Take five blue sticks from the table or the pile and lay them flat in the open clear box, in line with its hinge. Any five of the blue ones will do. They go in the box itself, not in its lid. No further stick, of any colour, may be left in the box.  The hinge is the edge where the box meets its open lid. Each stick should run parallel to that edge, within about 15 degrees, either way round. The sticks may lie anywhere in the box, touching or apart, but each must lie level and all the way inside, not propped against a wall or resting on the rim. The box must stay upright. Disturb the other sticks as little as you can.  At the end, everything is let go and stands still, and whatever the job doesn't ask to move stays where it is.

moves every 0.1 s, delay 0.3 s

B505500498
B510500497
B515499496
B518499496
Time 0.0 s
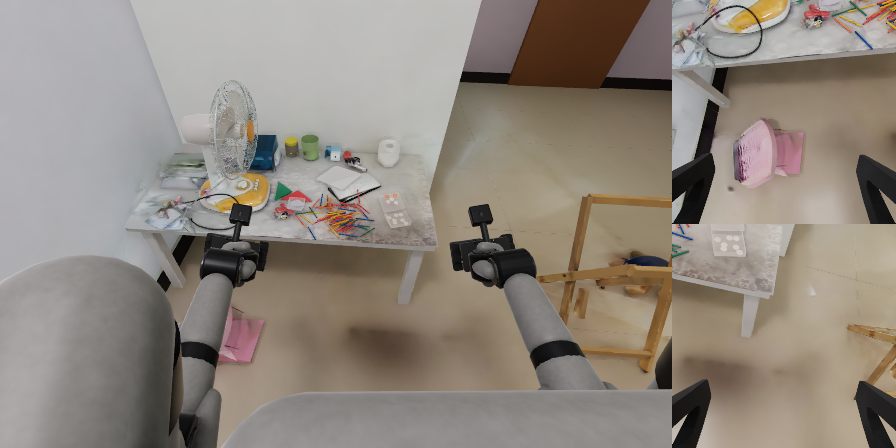C546 R592658380516566573597477500089e580604264 L448658381487566574598522497089e459604264

B519499495
B520499495
B520498495
B520498495
B520498495
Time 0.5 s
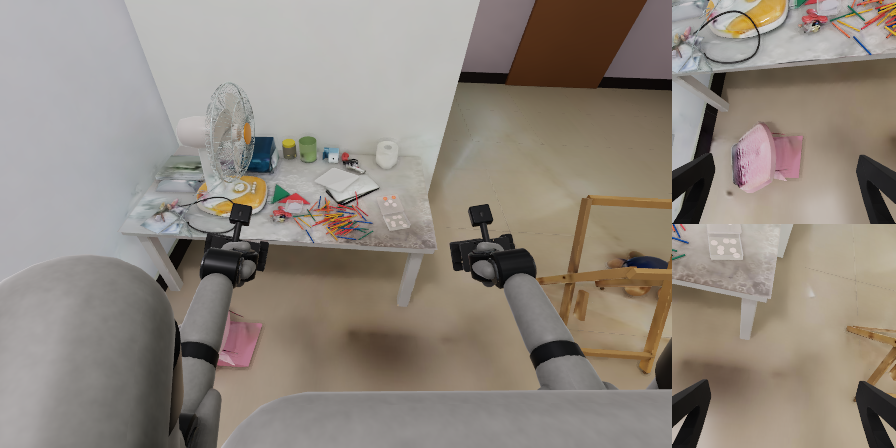C546 R585658384516566573597477500089e573604267 L441658384487566574598522497089e452604267

B519498495
B519498495
B519498495
B520498496
B520498495
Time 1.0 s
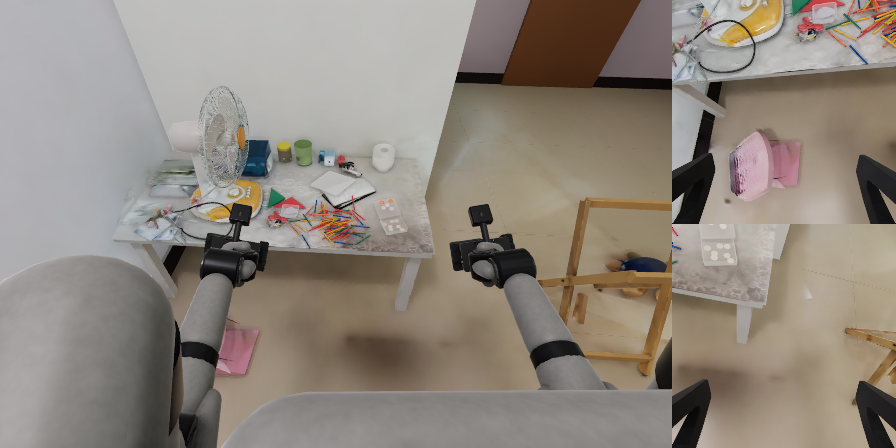C546 R586660384515566573597477501089e575605267 L442660383486566573598522498089e454605266

B520498495
B520498495
B519498495
B519498496
B519498496
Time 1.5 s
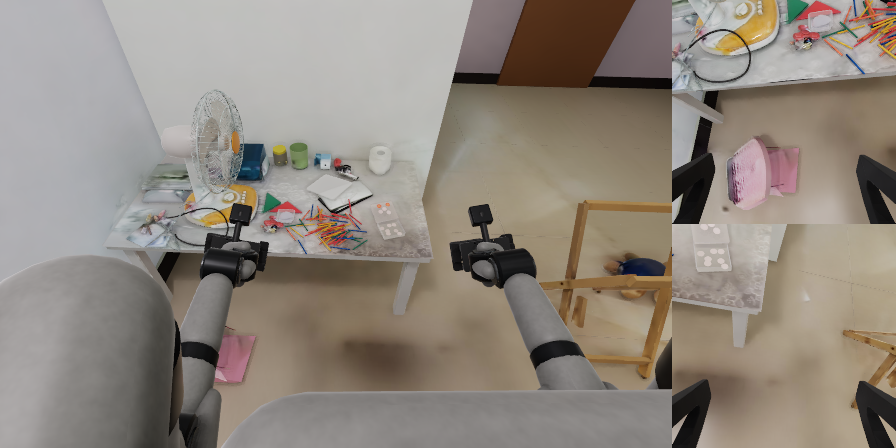C546 R587659384515566573597477501089e576605268 L443659383486566573598522498089e455605266

B520498495
B520498495
B520498495
B520498495
B520498495
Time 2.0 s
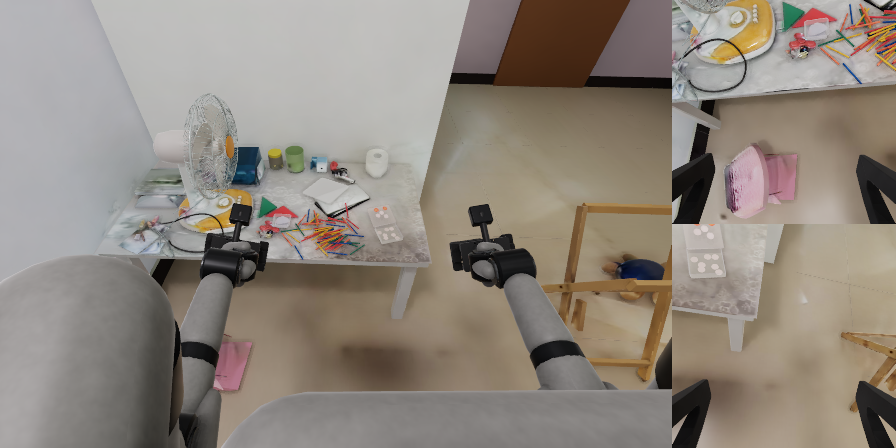C546 R589663383514566573597477502089e579609267 L445663381486566573598522499089e458609264

B520498495
B520498495
B519498495
B519498495
B519498495
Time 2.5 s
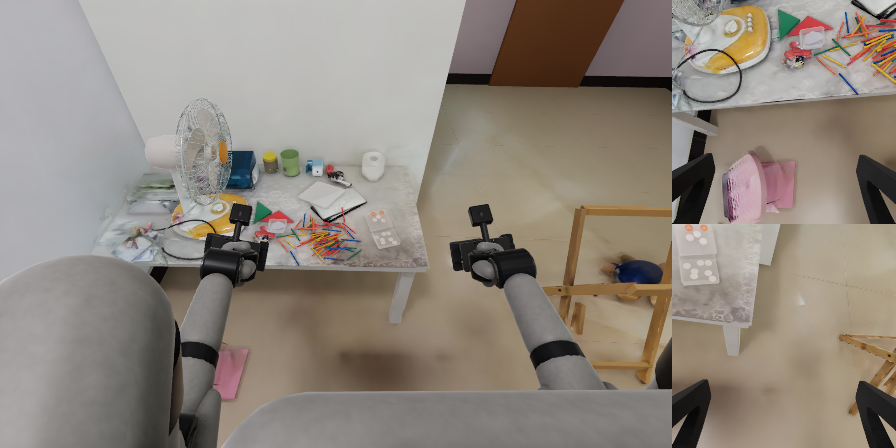C546 R588657383516566573597477499089e575603266 L443657384487566574598522497089e454602267

B519498495
B520498495
B520498496
B520498495
B520498495
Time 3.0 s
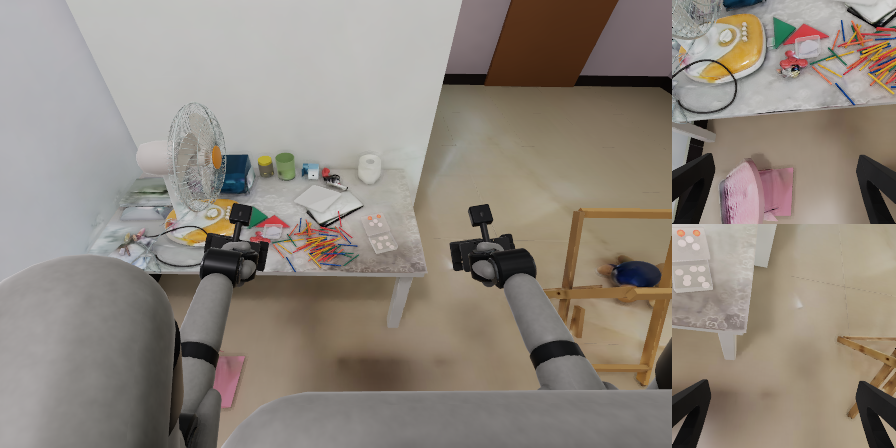C546 R591659382516566573597477500089e579605266 L447659383487566574598522497089e457605266

B520498495
B520498495
B520498495
B519499496
B519499496
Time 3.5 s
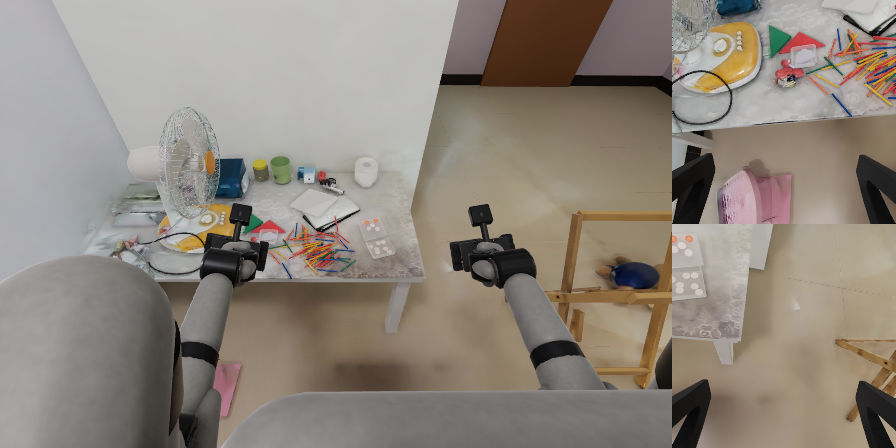C546 R589658384516566573597477500089e576604267 L444658384487566574598522497089e455604267

B519498495
B520498495
B520498495
B520498495
B520498495
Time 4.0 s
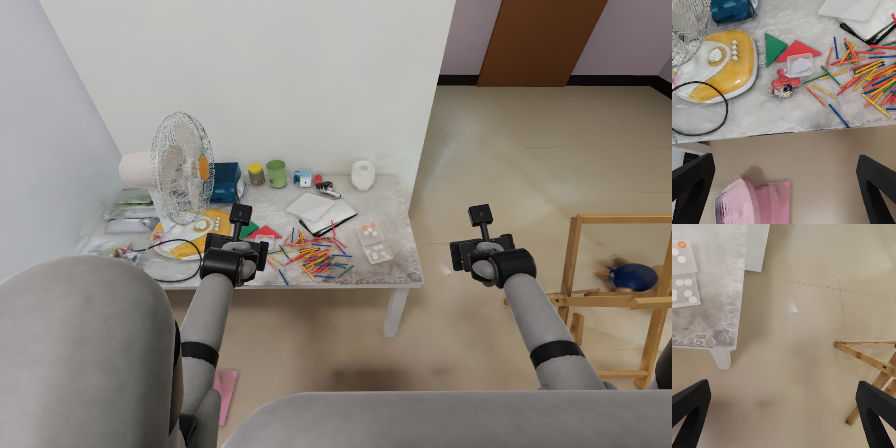C546 R589657381515566573597477501089e577603264 L444657379486566573598522498089e456603263

B520498495
B520498495
B520498495
B519498495
B519498496
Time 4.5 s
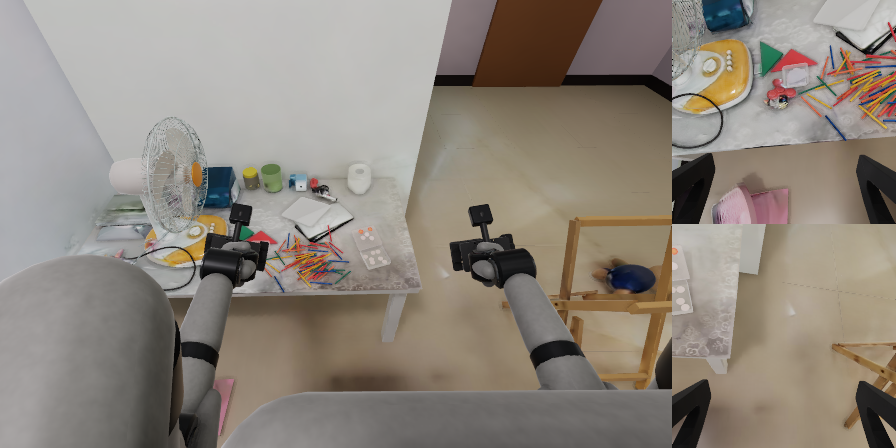C545 R588655386516566573597477500089e576601270 L444655386487566574598522497089e455600270

B519498495
B520498495
B520498495
B520498495
B520498495
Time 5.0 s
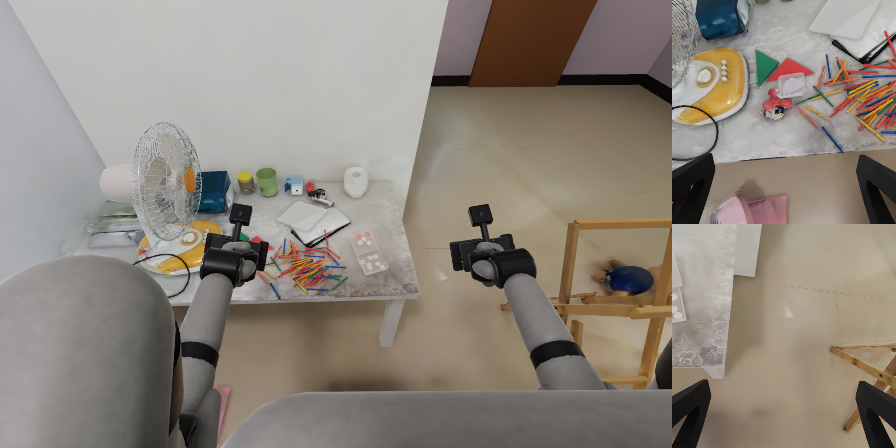C546 R585657383515566573597477501089e574603266 L441658382486566574598522498089e453603265

B520498495
B520499495
B520499496
B520499495
B519498495
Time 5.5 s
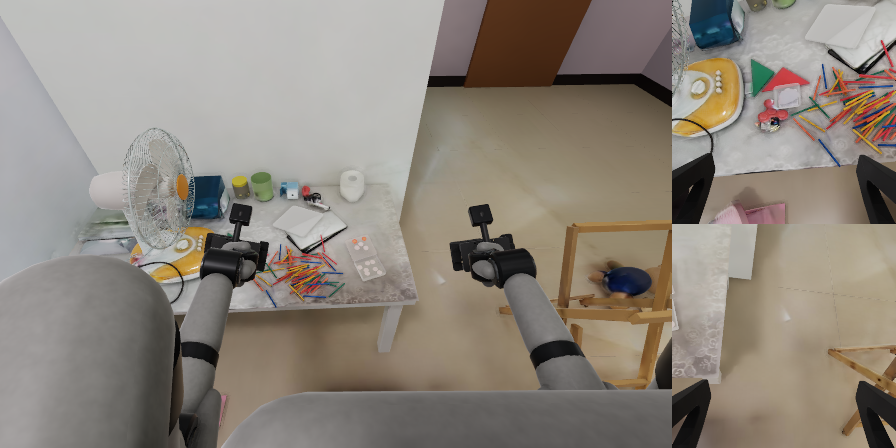C546 R586657386514566573597477502089e576603269 L442657384486566573598522499089e455603267

B519498495
B519498495
B520498496
B520498495
B520498495
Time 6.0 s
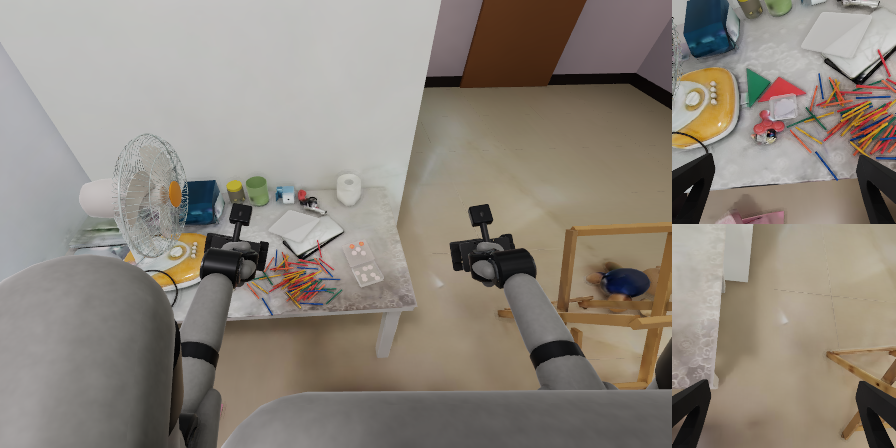C545 R587656387515566573597477501089e576602271 L443656385486566573598522499089e455602269

B520498495
B520498495
B520498495
B520498495
B520498495
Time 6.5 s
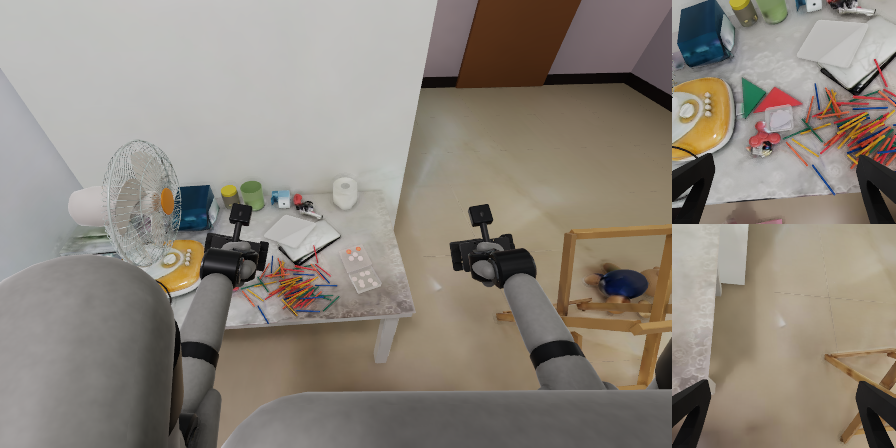C545 R589654387514566573597477502089e578600271 L444655385486566573598522499089e457600269

B519498495
B519498496
B519498496
B520498495
B520499495
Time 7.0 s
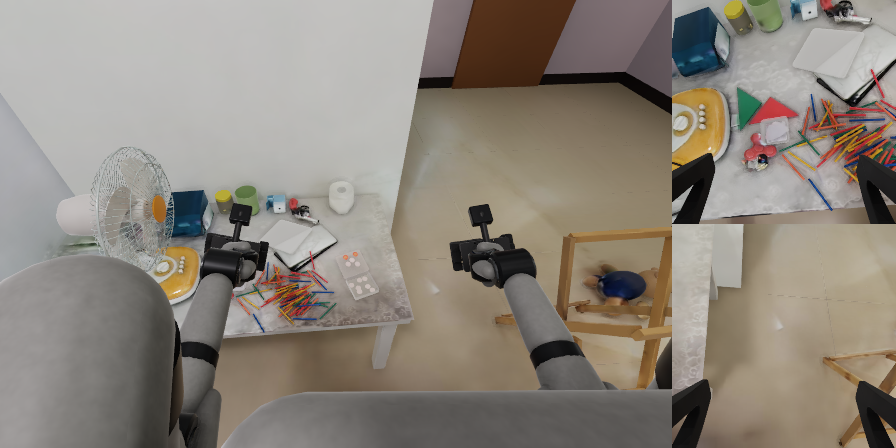C545 R586657386515566573597477501089e575603269 L442657385486566574598522498089e454603268

B520499495
B520499495
B520498495
B520498495
B520498495
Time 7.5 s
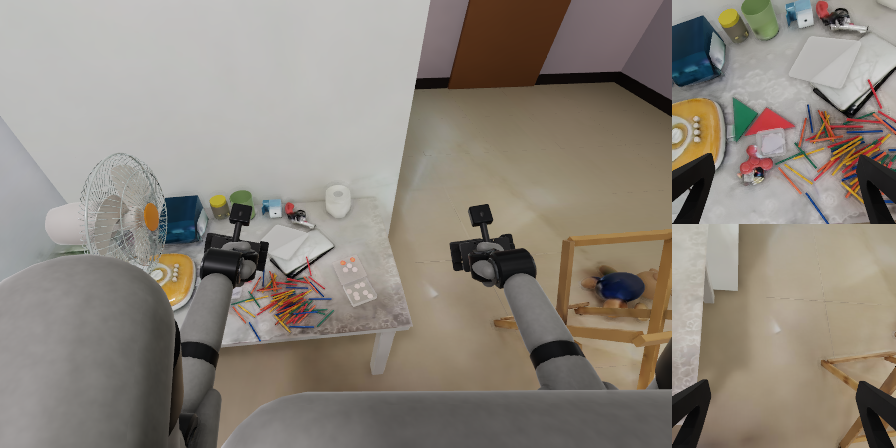C546 R592661380515566573597477501089e580607263 L447661379487566574598522498089e459607263

B520498495
B520498495
B519498495
B519498495
B519498496
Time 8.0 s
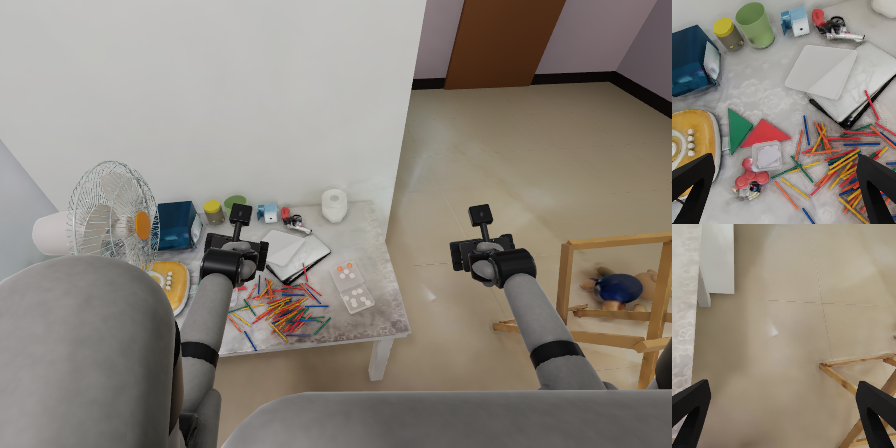C546 R588658384515566573597477501089e577604268 L444658384487566574598522498089e456604267

B520498495
B520498495
B520498495
B520499495
B520499495
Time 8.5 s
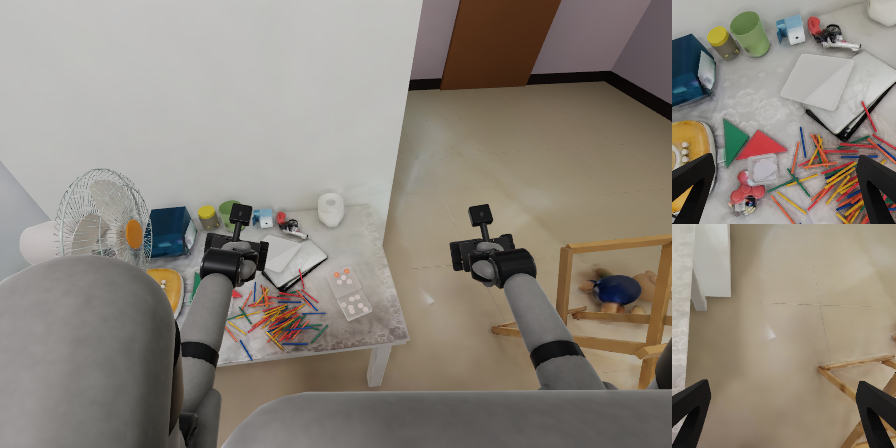C546 R587655382515566573597477500089e575601266 L442655382487566574598522498089e454601265

B520499496
B520498495
B520498495
B520498495
B520498495
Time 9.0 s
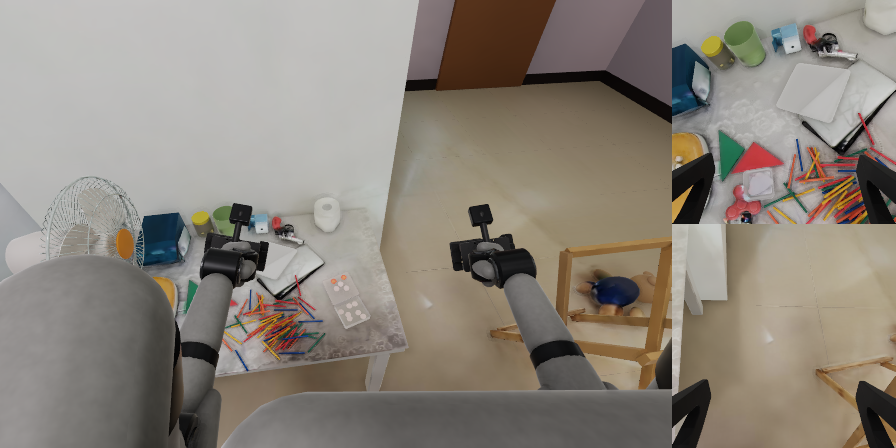C545 R586657386515566573597477501089e576603269 L442657384486566573598522499089e455603267

B520498495
B519498495
B519498496
B519498496
B520498495
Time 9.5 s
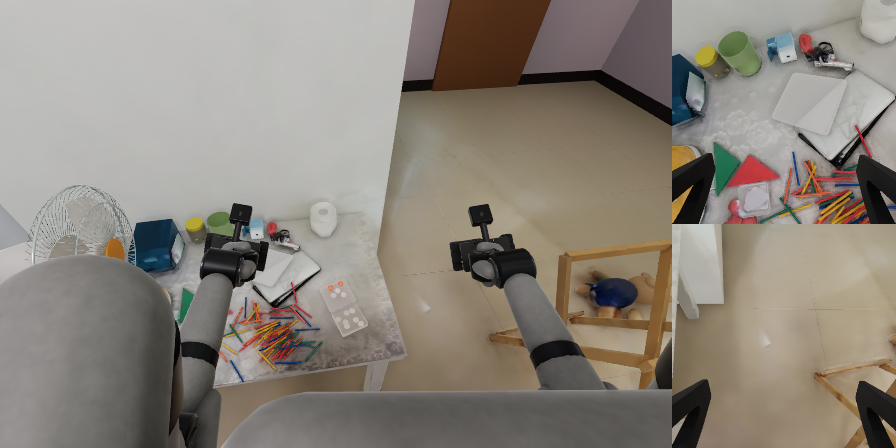C545 R584656384515566573597477500089e572602268 L439656384487566574598522498089e451602267

B520499495
B520499495
B520499495
B520498495
B520498495
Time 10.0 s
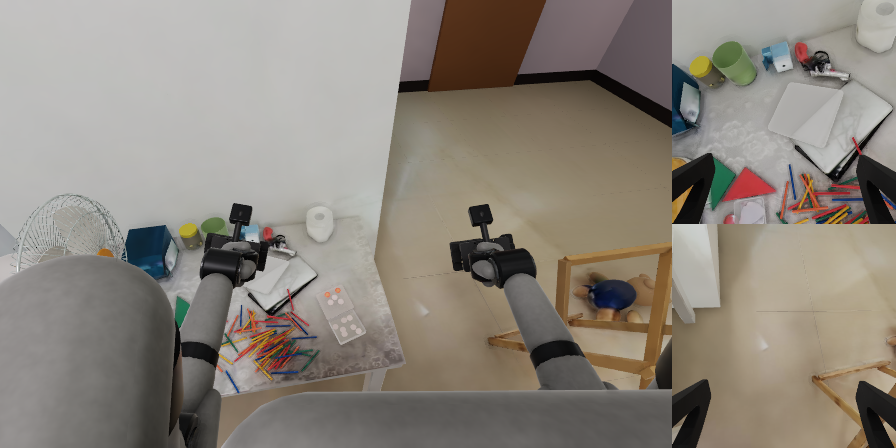C545 R590658387515566573597477501089e579604271 L445658386486566573598522498089e458604269

B520498495
B520498495
B520498495
B520498495
B520498496
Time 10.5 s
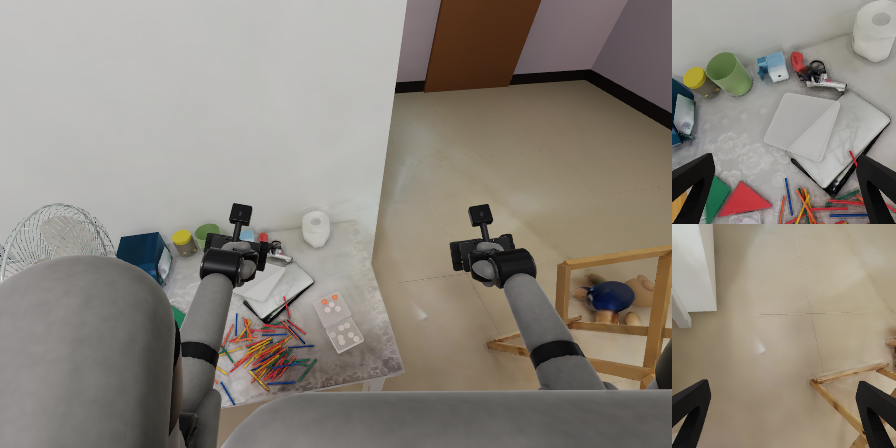C545 R592656388515566573597477500089e580602271 L447656387487566574598522498089e459602270

B520499496
B520499495
B519499495
B519498495
B519498495
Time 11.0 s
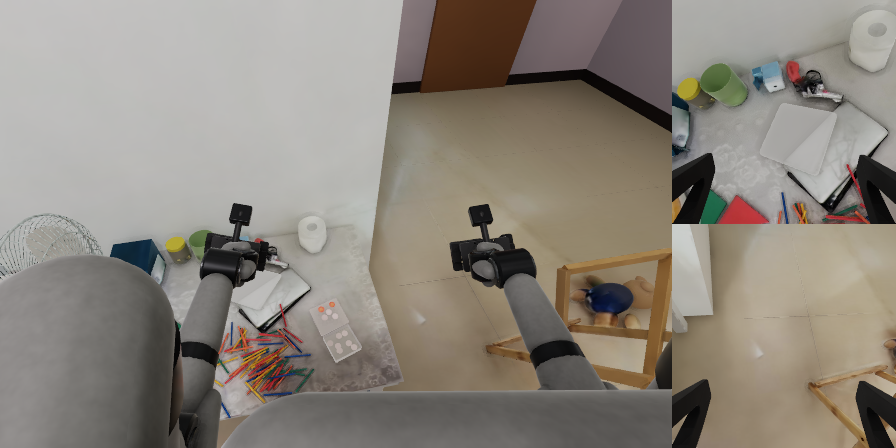C545 R588656386515566573597477500089e577602270 L444656386487566574598522498089e455602269

B520498495
B520498495
B520498495
B520498495
B520498495
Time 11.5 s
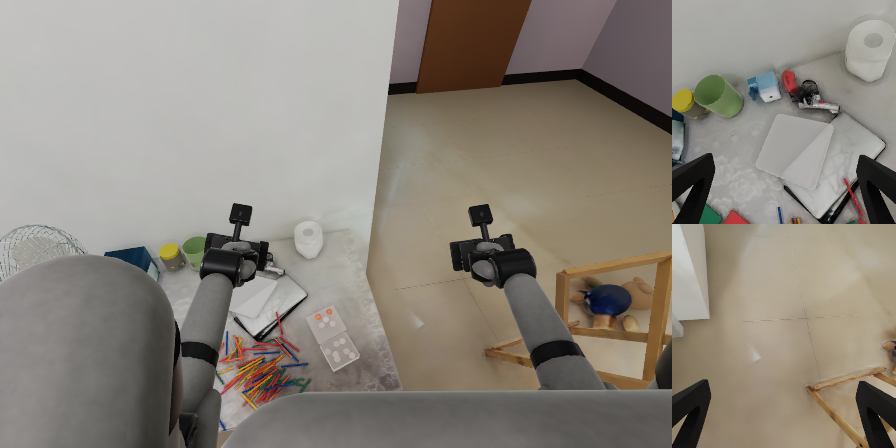C545 R585657387515566573597477501089e573603270 L440657385486566573598522498089e452603269

B520499495
B520499496
B520499495
B520498495
B520498495
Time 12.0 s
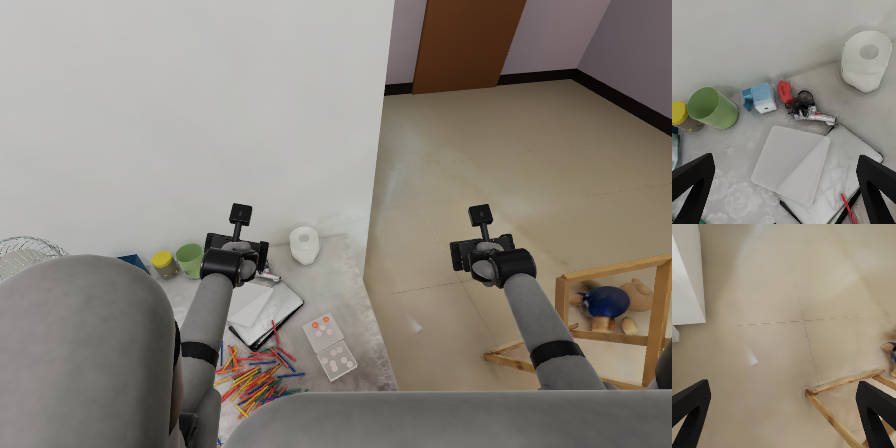C546 R589658383516566573597477499089e576604266 L444658384487566574598522497089e454604267

B520498495
B520498495
B520498495
B520498496
B520499496
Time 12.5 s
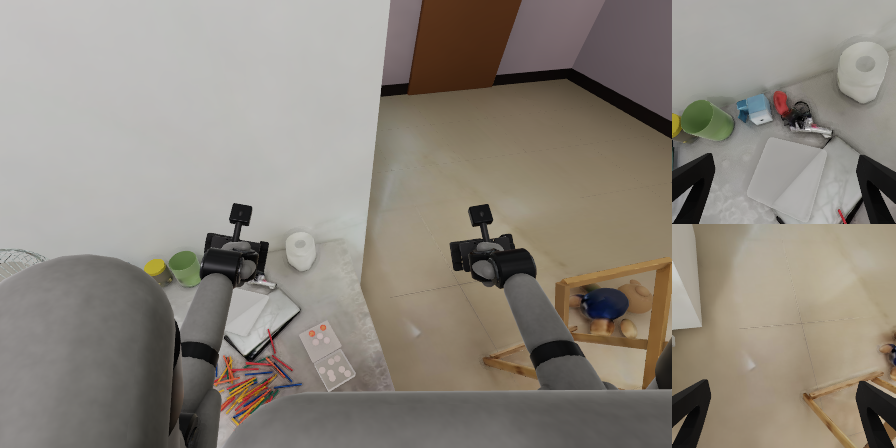C546 R589657385514566573597477502089e579603268 L445657382486566573598522499089e458603266

B520499495
B514499496
B509499498
hold
hold
